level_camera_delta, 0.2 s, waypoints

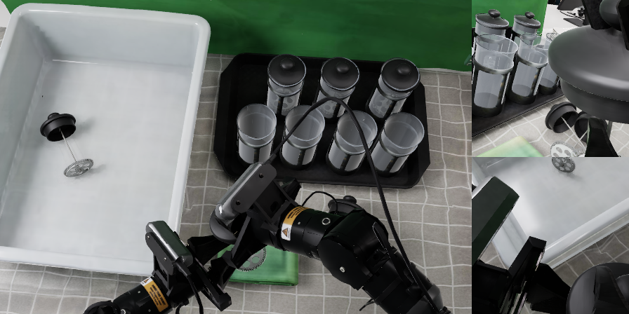R -9 733 252, -62 67 41, 60 7 80, 26. L -1 799 223, 80 15 58, 59 -30 -74, 25. Camera 1014, 0 91 42, 100 0 0

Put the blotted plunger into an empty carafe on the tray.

R500500500500500500474 L470501477497501502501
